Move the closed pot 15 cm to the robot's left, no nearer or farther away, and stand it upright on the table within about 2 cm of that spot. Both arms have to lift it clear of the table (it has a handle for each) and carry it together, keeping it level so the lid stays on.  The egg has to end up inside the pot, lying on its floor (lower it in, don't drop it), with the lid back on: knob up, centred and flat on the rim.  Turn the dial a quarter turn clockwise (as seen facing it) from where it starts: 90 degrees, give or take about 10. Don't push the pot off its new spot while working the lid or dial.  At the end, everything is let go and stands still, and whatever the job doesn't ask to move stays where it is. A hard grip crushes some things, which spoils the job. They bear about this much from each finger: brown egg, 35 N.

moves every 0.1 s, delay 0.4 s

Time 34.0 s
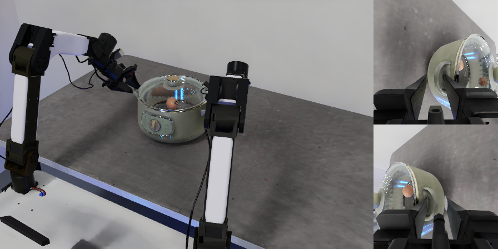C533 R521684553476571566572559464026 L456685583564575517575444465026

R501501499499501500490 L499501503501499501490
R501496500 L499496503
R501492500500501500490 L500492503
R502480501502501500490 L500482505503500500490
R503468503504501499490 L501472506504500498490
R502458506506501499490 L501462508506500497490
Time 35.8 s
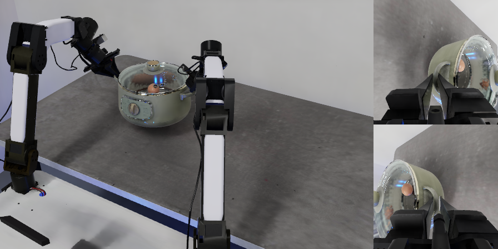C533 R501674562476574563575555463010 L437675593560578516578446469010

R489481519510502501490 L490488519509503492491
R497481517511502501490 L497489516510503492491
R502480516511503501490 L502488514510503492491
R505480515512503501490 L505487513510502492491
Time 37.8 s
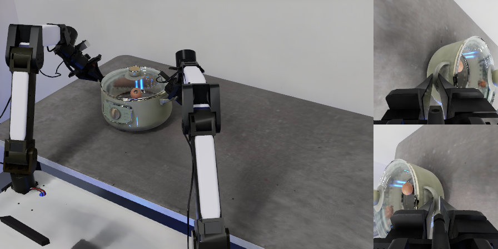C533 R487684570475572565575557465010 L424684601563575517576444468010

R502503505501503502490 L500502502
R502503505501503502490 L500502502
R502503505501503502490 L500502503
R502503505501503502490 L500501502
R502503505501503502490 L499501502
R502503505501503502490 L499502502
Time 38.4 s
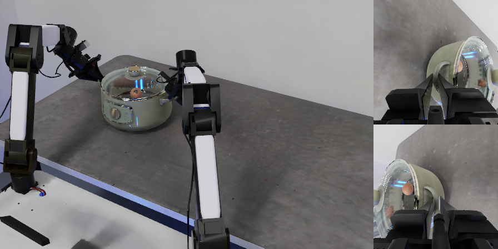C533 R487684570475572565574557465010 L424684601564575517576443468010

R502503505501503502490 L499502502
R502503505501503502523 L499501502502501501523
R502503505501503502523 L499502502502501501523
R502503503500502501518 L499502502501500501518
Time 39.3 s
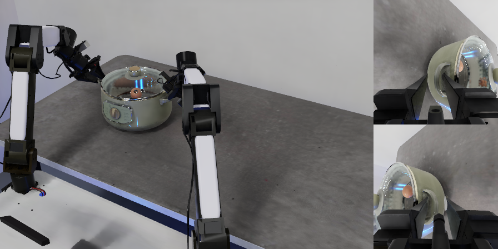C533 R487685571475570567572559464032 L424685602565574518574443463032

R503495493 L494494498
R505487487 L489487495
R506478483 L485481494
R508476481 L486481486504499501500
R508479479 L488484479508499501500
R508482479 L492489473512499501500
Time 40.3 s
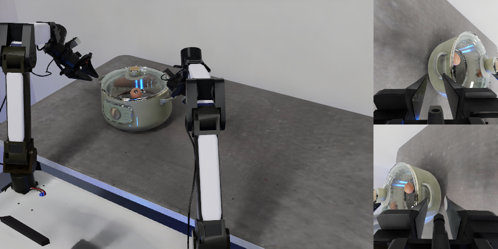C533 R492678561477572566572558461032 L417679593563574524576447463032

R505485484 L494494473517497502500
R504489486 L501497473517496502500
R503491488 L506499474517496502500
R502492490 L513501475517496502500
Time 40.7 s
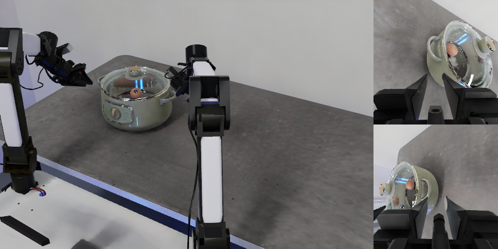C533 R496672554477571566572558462032 L414678580561569539578457455032

R501492491 L515502477517496501500
R501491491 L516502477516496501500
R502491491 L515502477517495501500
R502491490 L516502477517495501500
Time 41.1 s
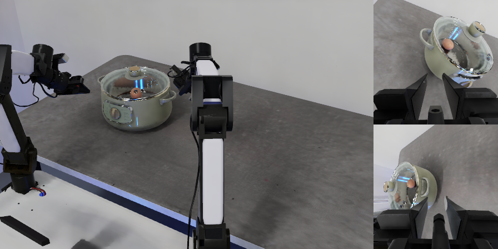C533 R497670551477571566572558462032 L415679569557563553581467451032

R502492490 L516502478517495500500
R502492491 L517500481517495500500
R501493492 L515499485515494500500
R500494494 L511496490512495499500
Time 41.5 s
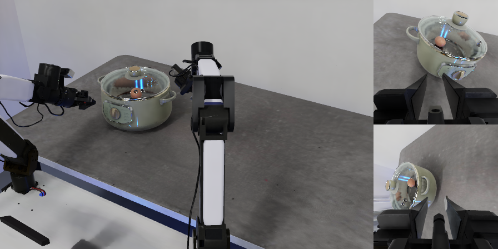C533 R499668548477571566572558462032 L422683558554553565583480447032

R499495495 L508495494510495498500
R499495496 L509496494509496498500
R499495496 L508497495508496498500
R499495497 L506496497506497498500
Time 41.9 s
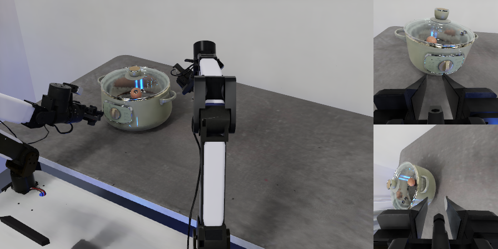C533 R500666546477571566572558462032 L429686549551541575584493447032

R499496497 L505496498505497498500
R499496497 L504496498504498498500
R498496497 L503497497504498498500
R498495498 L504497497504498498500
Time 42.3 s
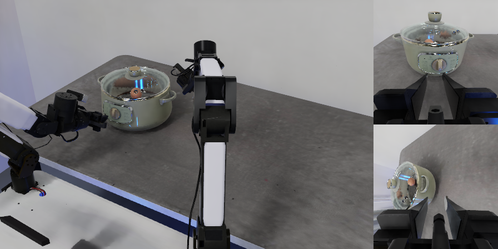C533 R500666545477571566572558462032 L433687547549535580586498448032

R498495498 L504498497504498498500
R498495498 L502496498504498498500
R498495498 L500495500503498497500
R498495498 L499495501502498498500
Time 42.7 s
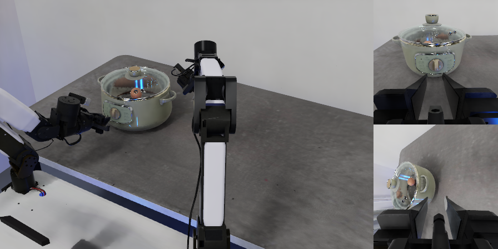C533 R500666545477572566572558462032 L435687545548532582586500449032

R499496498 L500497501
R499498499 L500497500
L500496500
L499496501
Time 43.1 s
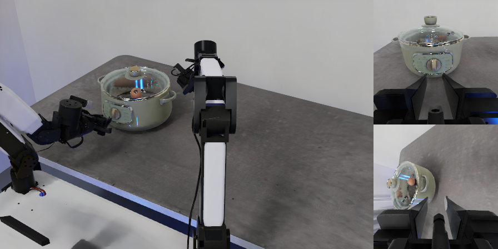C533 R500666545476571566572558463032 L435687545548529583587501450032

L499497501
L500497500
L500497500
L499497501
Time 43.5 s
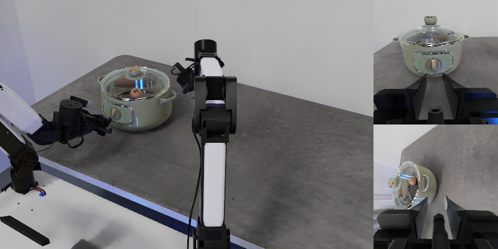C533 R500665545476571566572559463032 L435687544547529583587501450032

L499497501
L500497500
L500497500
L500497500
L500497500
L499497500
L499497501
L499498501
L500498500
L500498500
L500498500
hold
L500498500
L500498500
L499498500
L500499503
L501501505
L504501508499499499500
L506500510
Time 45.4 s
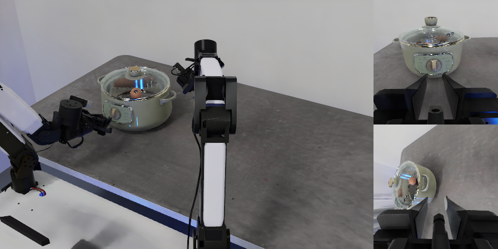C533 R500665545476571566572559463032 L435687545547529583587501451032

L507500511500499498500
L506500510
L505498507500499498500
L504498506
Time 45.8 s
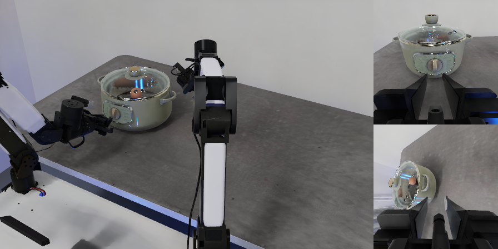C533 R500665545476571566572559463032 L436688547546530584587501452032

L504499507
L504500507500499499500
L503499505
L502499505
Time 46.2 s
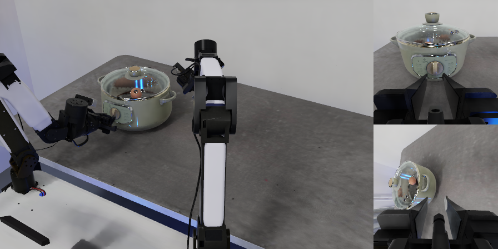C533 R500665545476571566572559463032 L438689550545530584588501453032

L503499506500499499500
L503498504
L501498502
hold
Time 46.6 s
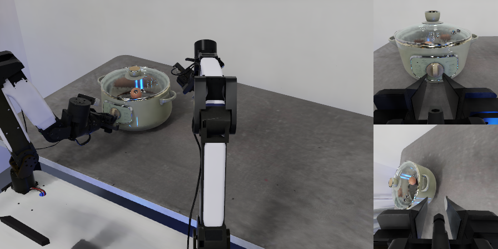C533 R500665545476571566572559463032 L438690552544531584589501454032

hold
hold
hold
hold
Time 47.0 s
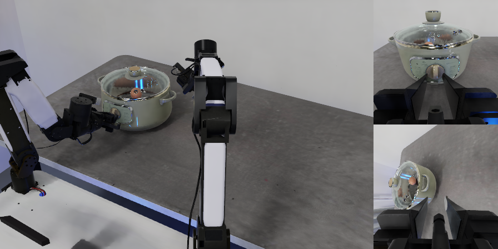C533 R500665545476571566572559463032 L439690553544531585589501454032

L501499500500500499479
L501499500500500499479
L500499500500500500488
L501499500500500500495
L501500500500500500495
L501501500500500500495
L501500500504502506505
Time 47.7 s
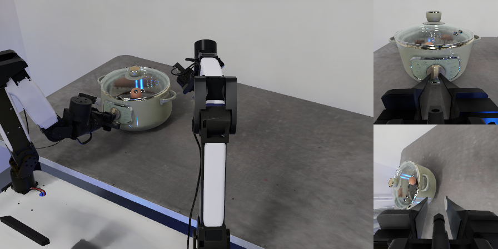C533 R500665545476571566572559463032 L439690553543530585589501454017

L502500500507505513500
L502499500515511529500
L501500500521515543500
L502500500526518551500
L502500499527519554500
L503500499527520555500
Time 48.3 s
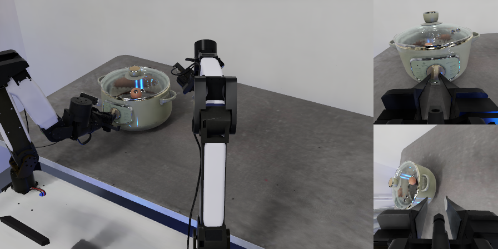C533 R500665545476571566572559463032 L439690553543530585587513452017

L503501499527520555500
L503502499523518547500
L503502499519515540500
L503502498511510524500
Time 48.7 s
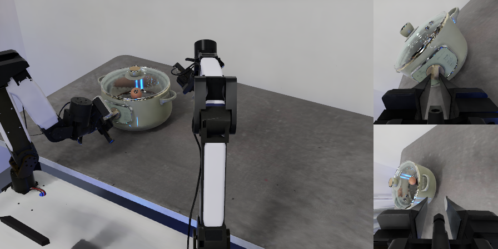C533 R500665545476571566572559463032 L439689553542529586550571451016

L503503498504506511500
L503503498500503503500
L503503498
L503503498
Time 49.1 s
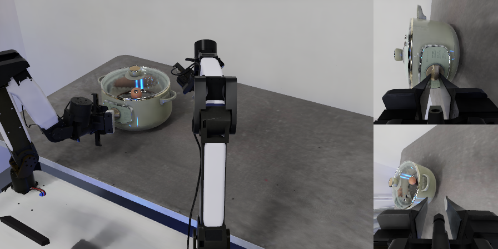C533 R500665545476571566572559463032 L439689553543528586493596472016

L503503498
L503503498
L503503498
L503503498499502501514
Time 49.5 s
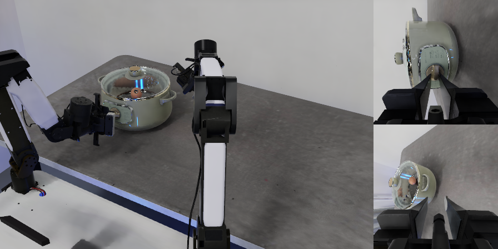C533 R500665545476571566572559463032 L439689553543528586490596473016

L503503498499502501514
L502502499499501500510
hold
hold
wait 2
